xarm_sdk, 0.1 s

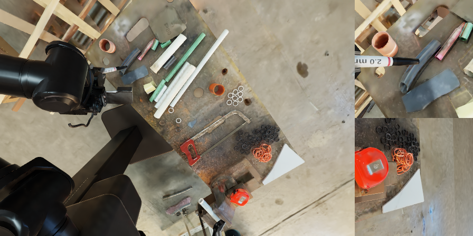R 359 -330 236, 80 22 -56, 27 -96 -1, 107. L 100 465 190, 2 41 -91, -46 -81 -37, 15. Camera 357 362 768, -9 -25 -96, 94 -35 0
right.set_servo_cartesian([359.5, -330.1, 236.3, -179.4, -55.6, 14.9])
right.set_gripper_position(850)
left.set_servo_cartesian([99.8, 464.9, 190.1, -157.8, 9.9, -25.7])
left.set_gripper_position(120)

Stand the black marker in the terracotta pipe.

left.set_servo_cartesian([104.0, 514.1, 195.9, -161.7, 20.2, -40.8])
left.set_gripper_position(0)
